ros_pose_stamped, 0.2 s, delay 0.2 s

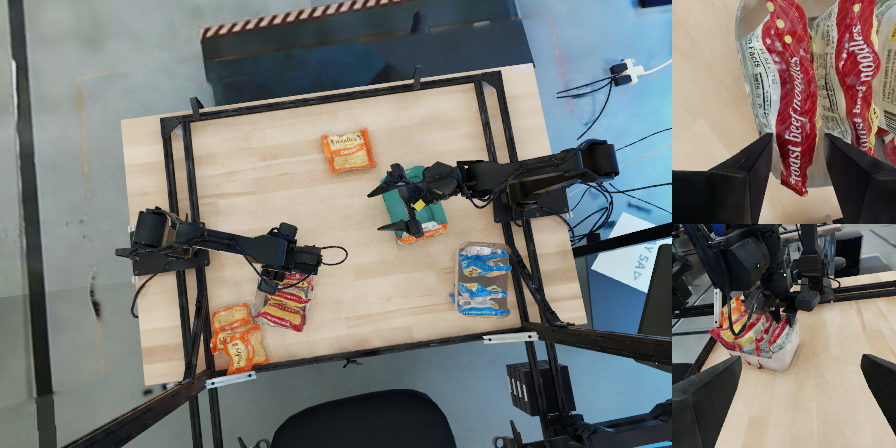R -18 -54 252, -16 91 -37, 98 10 -18, 79. L -83 202 99, 0 3 -100, -89 45 2, 33. Camera -209 74 1448, 15 -2 -99, -15 -99 0
right_pose: {position: {x: -0.0177, y: -0.0543, z: 0.2518}, orientation: {x: -0.593, y: -0.579, z: -0.318, w: 0.461}}
right_gripper: {position: 0.0788}
left_pose: {position: {x: -0.0832, y: 0.2024, z: 0.0988}, orientation: {x: -0.526, y: 0.850, z: 0.015, w: 0.009}}
left_gripper: {position: 0.0327}

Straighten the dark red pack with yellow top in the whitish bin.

right_gripper: {position: 0.0797}
left_pose: {position: {x: -0.0838, y: 0.2035, z: 0.0891}, orientation: {x: -0.526, y: 0.850, z: 0.015, w: 0.010}}
left_gripper: {position: 0.0319}
